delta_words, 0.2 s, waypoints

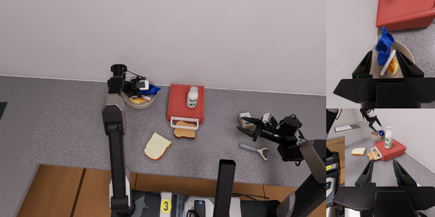R 347 801 420, -84 18 51, 52 3 85, 51. L -100 847 654, 64 65 42, 5 51 -86, 67. Camera 1002, -1 85 53, 100 1 0

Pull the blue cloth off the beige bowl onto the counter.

R right 6 down 3 away 14 tipaway 4 ccw 5 tipleft 6 open 1 L left 2 down 9 away 6 tipleft 1 open 1
